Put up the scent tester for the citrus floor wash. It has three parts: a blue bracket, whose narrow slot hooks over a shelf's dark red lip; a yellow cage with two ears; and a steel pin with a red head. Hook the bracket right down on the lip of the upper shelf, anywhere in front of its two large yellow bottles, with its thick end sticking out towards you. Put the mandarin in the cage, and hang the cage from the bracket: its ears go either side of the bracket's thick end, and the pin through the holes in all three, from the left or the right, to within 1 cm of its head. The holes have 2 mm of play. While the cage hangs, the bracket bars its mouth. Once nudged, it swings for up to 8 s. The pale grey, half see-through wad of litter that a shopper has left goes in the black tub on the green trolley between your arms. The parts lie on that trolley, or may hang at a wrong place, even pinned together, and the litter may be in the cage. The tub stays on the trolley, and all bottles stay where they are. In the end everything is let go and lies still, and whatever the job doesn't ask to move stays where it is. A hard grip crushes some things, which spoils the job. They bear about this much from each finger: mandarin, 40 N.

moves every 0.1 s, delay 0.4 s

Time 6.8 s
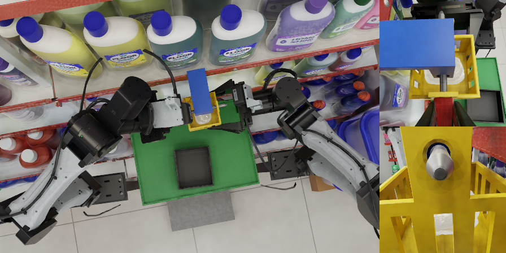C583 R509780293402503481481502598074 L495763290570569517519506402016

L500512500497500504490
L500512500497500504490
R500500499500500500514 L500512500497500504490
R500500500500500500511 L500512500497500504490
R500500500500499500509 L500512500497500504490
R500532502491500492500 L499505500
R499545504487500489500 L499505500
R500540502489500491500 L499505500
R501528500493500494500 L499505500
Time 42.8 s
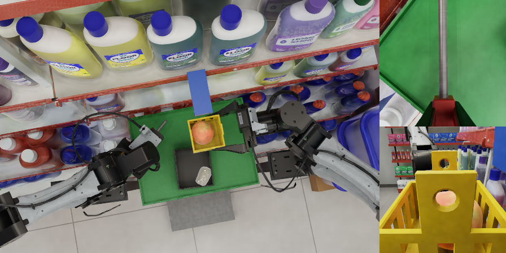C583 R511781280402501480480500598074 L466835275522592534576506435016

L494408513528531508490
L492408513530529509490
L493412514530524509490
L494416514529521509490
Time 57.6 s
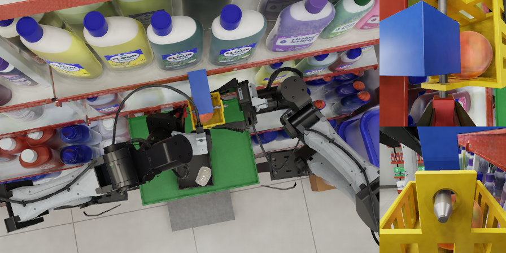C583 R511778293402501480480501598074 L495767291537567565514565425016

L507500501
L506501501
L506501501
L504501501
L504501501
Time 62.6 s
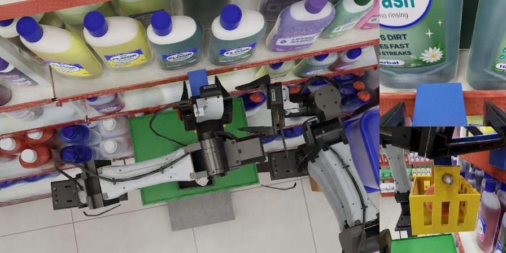C583 R527775294400500493493500600093 L505758307483528594598500518066

L499500500500500500483
L497501500500500500483
L497501499500500500491
L496500499
L496499499500500499460
L496499500500500499460
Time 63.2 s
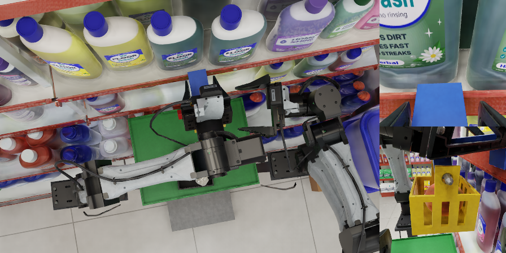C583 R527775294400500493493500600093 L505758307483528594598501518054

L496499501499499499461
L497499501499500499461
L497499501499499499461
L493499500
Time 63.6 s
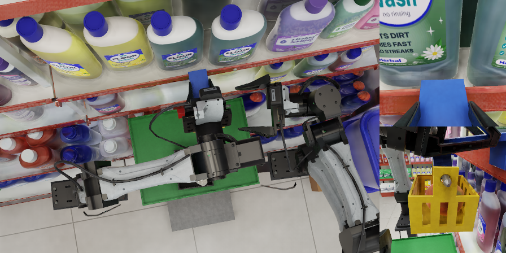C583 R527775294400500493493500600093 L505758306483528595599502517040

L490499500
L485500499
L479500498
L471500496
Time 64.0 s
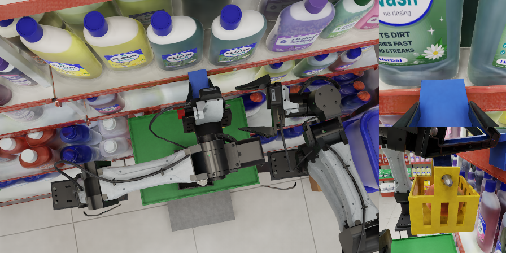C583 R527775294400500493493500600093 L505758306483527595599502517040

L464501495496500501490
L455501493495500502490
L447501492493500506490
L443501491492500508490
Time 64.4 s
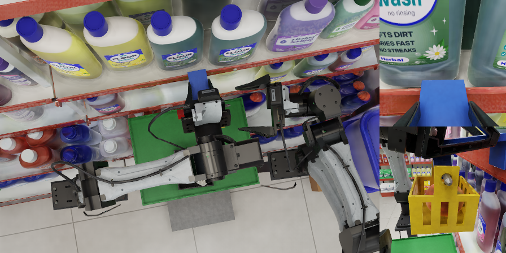C583 R527775294400500493493500600093 L505758306484524596598498517040

L500500500500500500490
L500500500
L511501503
L511500502
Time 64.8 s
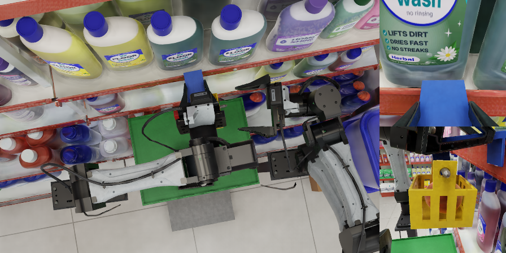C583 R527775294400500493493500600093 L502758305485522596598492517040

L509500502
L508500502
L508500502
L508500502
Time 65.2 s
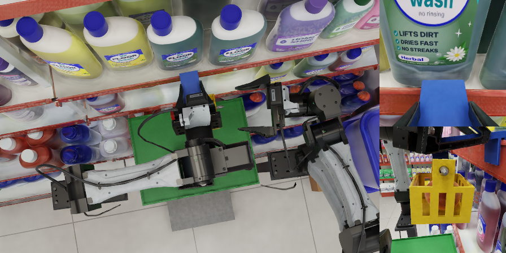C583 R527775294400500493493500600093 L500758305484522596598494517040

L508499502498500499490
L508498502496500500490
L507497502495500500490
L504496502494500499490
L501495501493500499490
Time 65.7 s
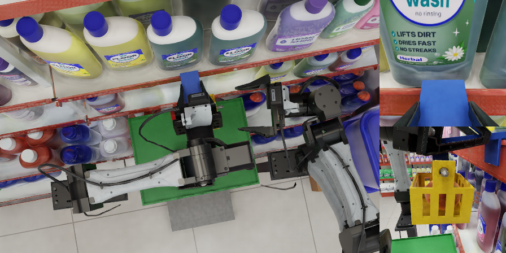C583 R527775294400500493493500600093 L501758305484522596598496517040

L501495501492500499490
L501495500494500498490
L501496500496500497490
L500496499498501496490
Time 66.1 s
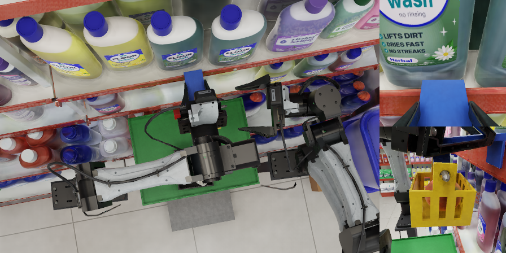C583 R527775294400500493493500600093 L503758306483525595598501518040

L500496499498501496490
L499496499498501497490
L499496499498501497490
L499496499498501497490
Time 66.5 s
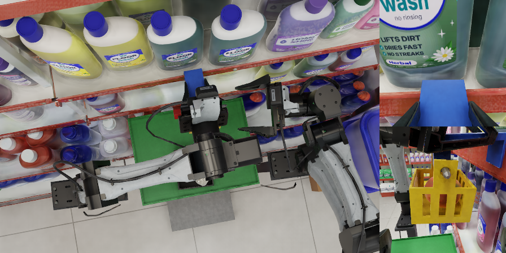C583 R527775294400500493493500600093 L503758306482529594598504518040

L499497499498500497490
L498497499
L498497499
L499497499
L499497499
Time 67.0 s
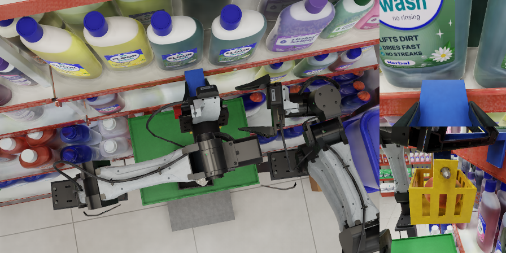C583 R527775294400500493493500600093 L503758306482530594598504518040

L499497499
L499497499
L499497500
L500497500
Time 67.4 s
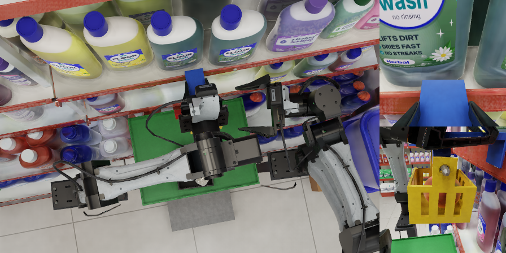C583 R527775294400500493493500600093 L503757306483532593598502518040

L500497500
L500497500
L500497500
L500498500
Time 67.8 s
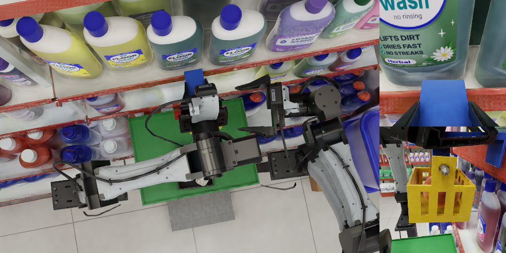C583 R527775294400500493493500600093 L503757306483533593598502518040

L500498500
L500498500
L500498501
hold
hold
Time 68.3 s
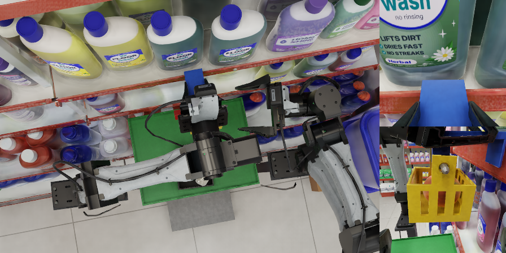C583 R527775294400500493493500600093 L503757306483533593598501518040

hold
hold
hold
hold
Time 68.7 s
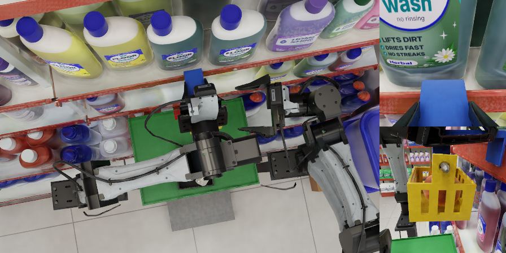C583 R527775294400500493493500600093 L503757306482532593598501518040

L497500499
L494500499
L491500498
L490500498501500501490
L489500498
L489501498
L488501498
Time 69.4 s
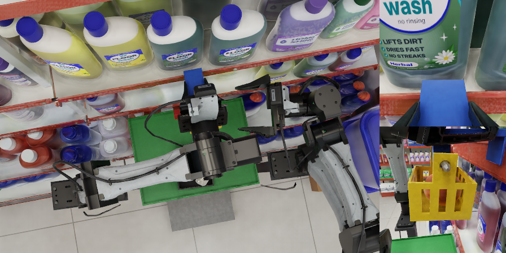C583 R527775294400500493493500600093 L502757306482532593598501518040

L488501497
L488501497
L488502498
L488502498
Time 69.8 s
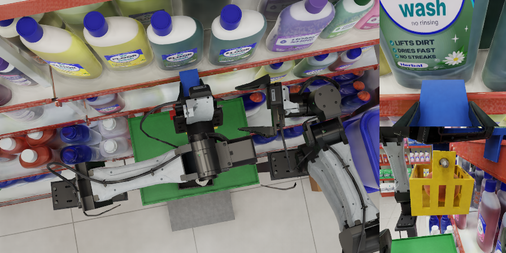C583 R527775294400500493493500600093 L500756305482531593598501518040

L488502498
L490503498
L490503498
L490504498
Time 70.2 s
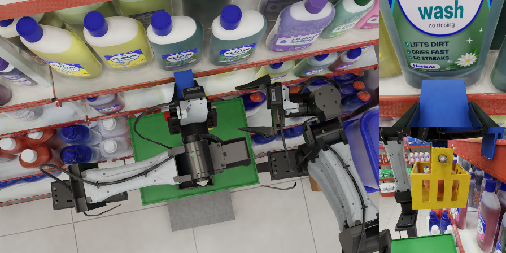C583 R527775294400500493493500600093 L497756305482530594598501518040

L489504498
L488504498
L488503498
L488503498
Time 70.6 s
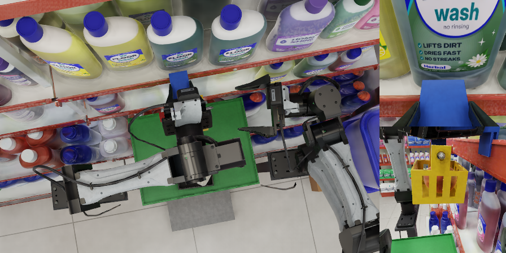C583 R527775294400500493493500600093 L494755304482530594598500518040

L488504498
L488505498
L489505499
L489504499
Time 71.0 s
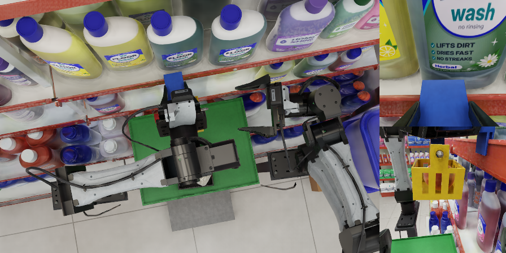C583 R527775294400500493493500600093 L491755304483530594598500518040

L489505499499501503490
L488505499499501503490
L488505499499500503490
L488505499499500504490
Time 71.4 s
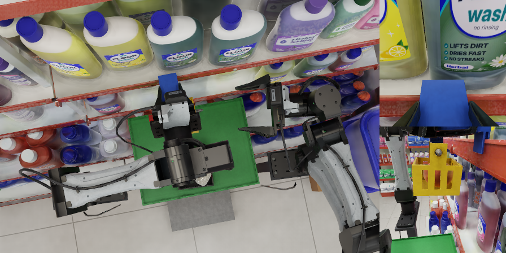C583 R527775294400500493493500600093 L489755303483530594598499518040

L488506499499500504490
L487507499499500504490
L487506499499500503490
L489506499499500503490
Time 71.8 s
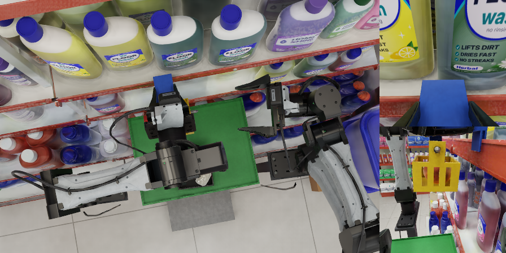C583 R527775294400500493493500600093 L486755302484530594598498517040

L489506499499500503490
L489507500499500503490
L489507499499500503490
L488506499498500503490
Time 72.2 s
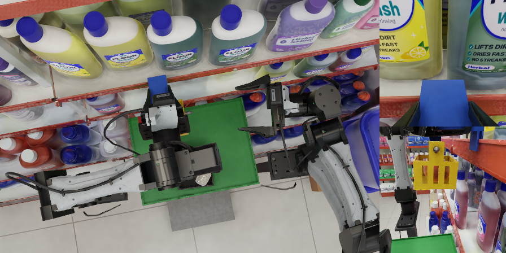C583 R527775294400500493493500600093 L483755302484530594598499517040

L488506499498500503490
L488507499498500504490
L488508499498500504490
L488509499498500504490
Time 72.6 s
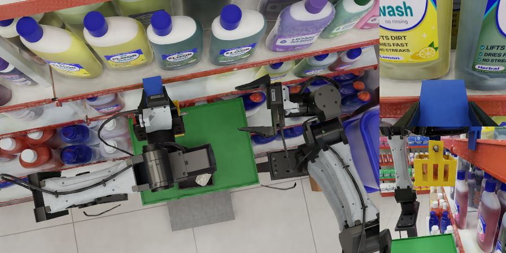C583 R527775294400500493493500600093 L480754301484530594599498517040

L489509500498499504490
L490508500498499504490
L490509499498500504490
L489510499498500503490
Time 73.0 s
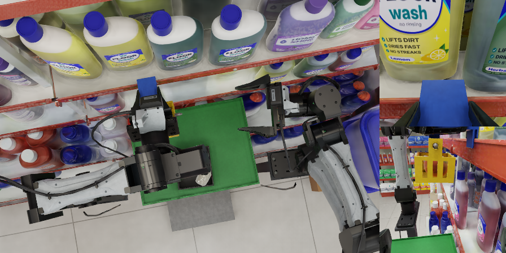C583 R527775294400500493493500600093 L477754301484530594599498517040

L487509498498500504490
L488509499498500504490
L489509499498500504490
L490510499498500504490
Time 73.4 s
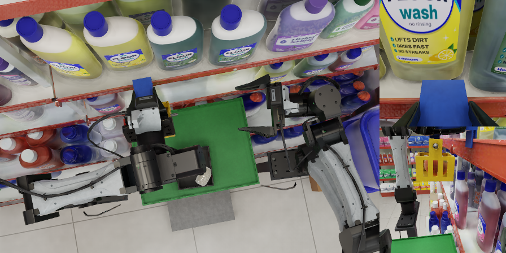C583 R527775294400500493493500600093 L475754300484530594598498517040

L493509500498500504490
L496509500498500504490
L498509501498500504490
L499510501498500504490
